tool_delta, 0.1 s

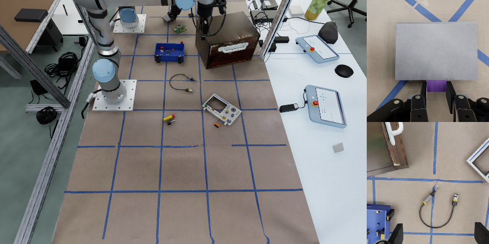R 97 663 905, -3 100 -2, 5 -2 -100, 88. L -87 972 1533, -20 95 23, 77 0 64, 28. Camera 1006, 0 87 49, 100 0 0

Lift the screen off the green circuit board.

L498500505500501500473
